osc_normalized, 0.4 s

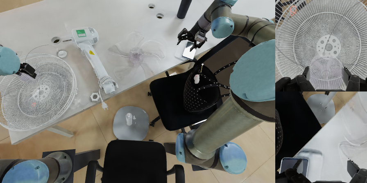R 613 -359 115, 1 24 -97, 37 90 23, 87. L 432 477 190, 0 0 -100, 24 97 0, 66. Camera 92 2 767, 35 -7 -93, -9 -100 4

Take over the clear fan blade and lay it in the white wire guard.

[0.234, -0.463, -0.236, -0.302, 0.027, -0.154, -1.00, -0.092, 0.304, -0.164, 0.000, -0.001, -0.051, 0.42]
